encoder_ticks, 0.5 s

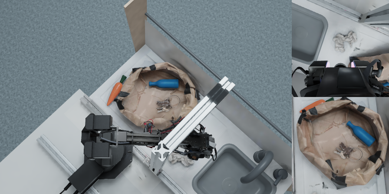R joints -50 -5 20 0 76 112, 174 -205 166, 0 0 -100, -32 95 1, 41. Camera -16 -181 1220, 20 18 -96, 66 -76 0
1484,1988,2270,2047,2910,3323,41

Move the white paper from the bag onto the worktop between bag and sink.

done
